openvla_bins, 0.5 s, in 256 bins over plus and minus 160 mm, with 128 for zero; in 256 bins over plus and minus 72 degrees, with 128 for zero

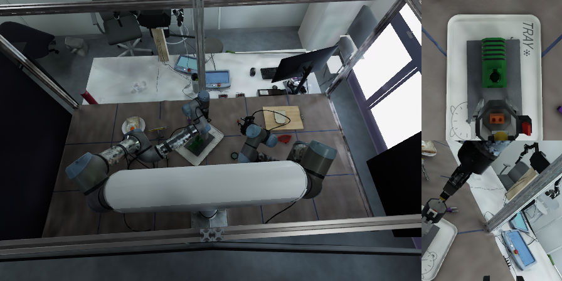R 211 -131 1446, -45 -44 78, 39 -88 -27, 31. L -57 -138 1603, -5 47 88, -78 -57 26, 16. Camera 1651, 0 -42 -91

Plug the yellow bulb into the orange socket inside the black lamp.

128 128 128 128 128 128 92 128 134 142 129 128 127 0
